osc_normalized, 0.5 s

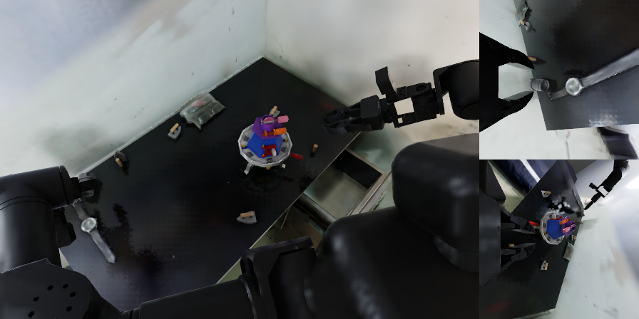R 420 -45 182, 35 74 -58, 91 -42 1, 26. L 419 693 82, 56 2 -83, -6 100 -1, 56. Camera -29 326 767, 54 -12 -83, -21 -98 1

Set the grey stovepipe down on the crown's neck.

[0.000, 0.000, 0.000, 0.000, 0.000, 0.000, 0.44, 0.025, 0.086, -0.065, 0.017, -0.018, -0.035, -0.21]
